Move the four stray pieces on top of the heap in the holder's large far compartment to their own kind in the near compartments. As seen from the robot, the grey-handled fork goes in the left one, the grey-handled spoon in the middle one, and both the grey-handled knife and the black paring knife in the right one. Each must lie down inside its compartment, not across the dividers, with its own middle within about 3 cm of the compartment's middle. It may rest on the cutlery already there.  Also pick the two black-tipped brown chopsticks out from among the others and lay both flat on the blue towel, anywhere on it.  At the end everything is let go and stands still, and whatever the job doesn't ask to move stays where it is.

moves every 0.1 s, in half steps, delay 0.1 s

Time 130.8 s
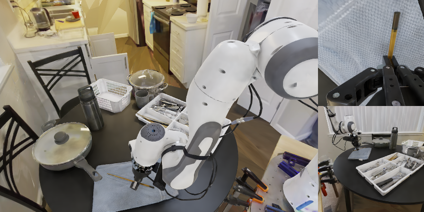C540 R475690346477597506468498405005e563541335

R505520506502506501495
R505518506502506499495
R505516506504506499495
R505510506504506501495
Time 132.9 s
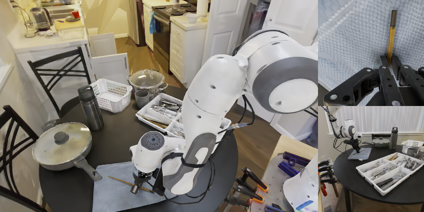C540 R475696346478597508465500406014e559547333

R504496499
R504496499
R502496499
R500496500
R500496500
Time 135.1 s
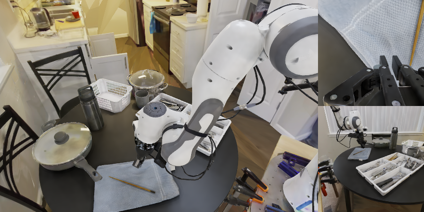C540 R480679369480598509461500408014e571535345

R503508580490504491500
R498508583490504493500
R496512582490504493500
R494518584489502495500
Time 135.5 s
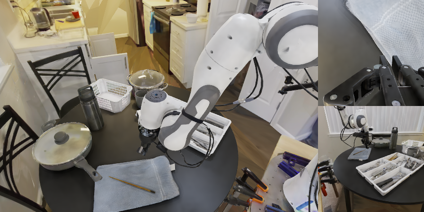C540 R483678383483598508459500409014e573536353

R494520584489502495500
R492522583489502495500
R491520585489504495500
R489520584487504494500
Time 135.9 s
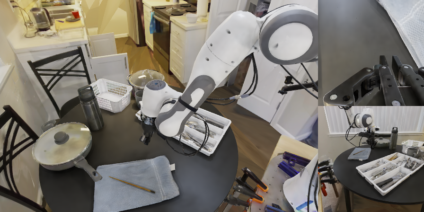C540 R485678396486599507457500410014e575538358

R489520584487504496500
R489520586487502496500
R489522586487502496500
R487522586489502497500
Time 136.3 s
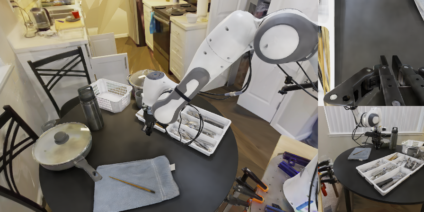C540 R487678410489599505455500411014e576542364

R485522585488504498500
R485522585486504498500
R487522586486504498500
R485524585486502498500
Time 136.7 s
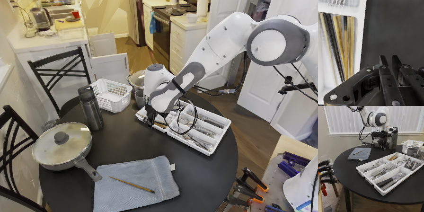C540 R489678424492600504452500412014e577547370

R483526576487502500500
R482530566487502500500
R481530551487502500500
R479528529489500501500
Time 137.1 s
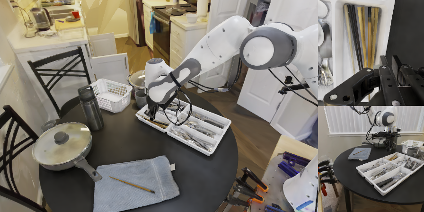C540 R490679437494600502450499413014e577553375

R477530520489498503500
R479534515491498503500
R481534513491498503500
R483534514491498503500
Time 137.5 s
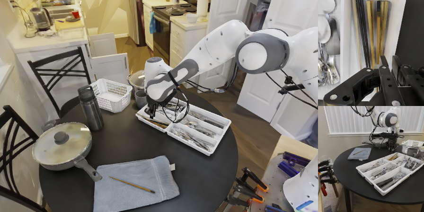C540 R489681441494600502450499413014e576557377

R486532512491498503500
R486530512491498503500
R486530511491498503500
R485530508491498503500
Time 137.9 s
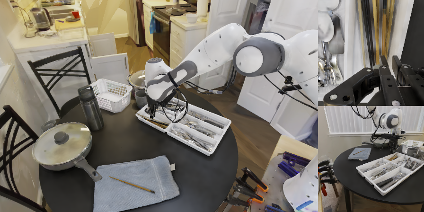C540 R490682443494600502450499413014e576559378

R485526502491498503500
R486522498491498503500
R485520495491498503500
R485518493491500502500
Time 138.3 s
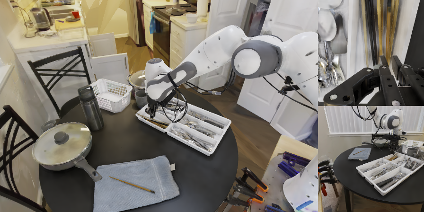C540 R489683444494600502450498413014e576561379

R486518492491500502500
R486518492491500503500
R485516493493498502500
R489512497
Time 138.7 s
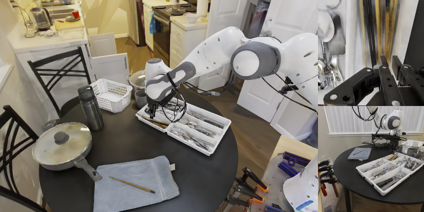C540 R489685444494600499450496413014e575563379

R492506500
R496500501
hold
R502496499
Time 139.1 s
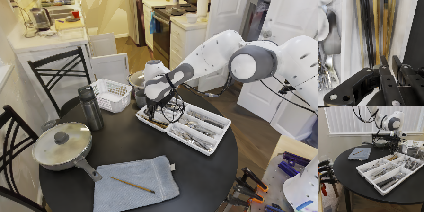C540 R487686444493600497451494413014e575565379

R502496499
R503498497
R503498497
R503498497
R503498497
R503498497
R503498497
R503498497
R505498497
R505498497
R505498497
R502496499
R502496499
